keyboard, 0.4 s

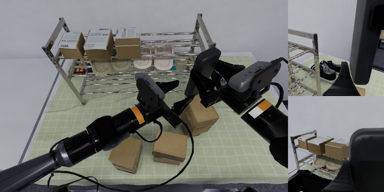R 142 272 272, -53 -1 85, 85 1 53, 62. L 92 337 251, 85 1 53, 53 -1 -85, 54. Camera 749, -3 82 58, 100 3 0

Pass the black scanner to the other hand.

R> x41 L> d15 f1 w8 x1
